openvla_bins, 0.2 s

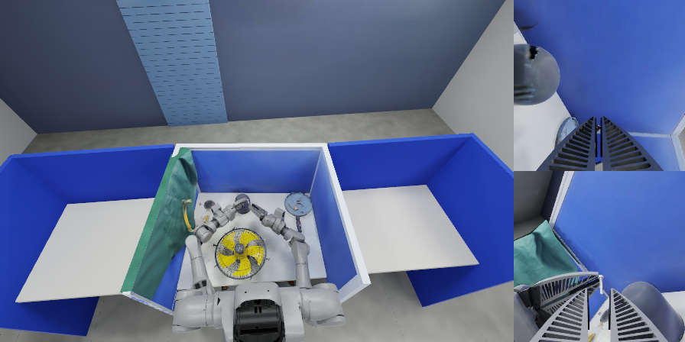R -28 220 1398, -75 -50 43, 53 -6 85, 28. L -75 184 1412, 65 -45 62, 12 -74 -66, 6. Camera 1421, -3 -63 -77

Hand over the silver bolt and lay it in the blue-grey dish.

129 128 128 128 128 128 58 128 127 127 128 129 128 3
